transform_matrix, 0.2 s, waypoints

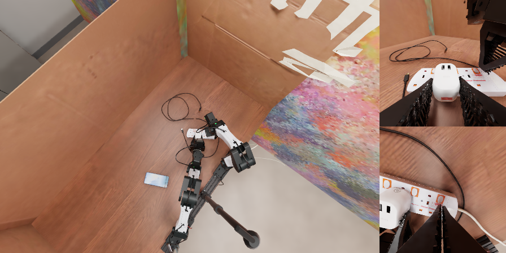R 216 -364 57, 12 -9 -99, -62 -79 -1, 0. L 264 -283 46, 55 -81 -23, -83 -56 -1, 44. Camera 137 -11 1314, 17 -23 -96, -79 -61 1
right matrix: 0.777 -0.617 0.124 0.216 -0.611 -0.787 -0.087 -0.364 0.151 -0.008 -0.989 0.057; gripper: 0.000
left matrix: 0.114 -0.830 0.545 0.264 -0.196 -0.557 -0.807 -0.283 0.974 -0.014 -0.226 0.046; gripper: 0.044

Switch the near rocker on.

right matrix: 0.789 -0.601 0.126 0.215 -0.596 -0.799 -0.083 -0.363 0.151 -0.009 -0.988 0.056
left matrix: 0.135 -0.840 0.525 0.258 -0.233 -0.542 -0.807 -0.277 0.963 -0.013 -0.269 0.032; gripper: 0.025
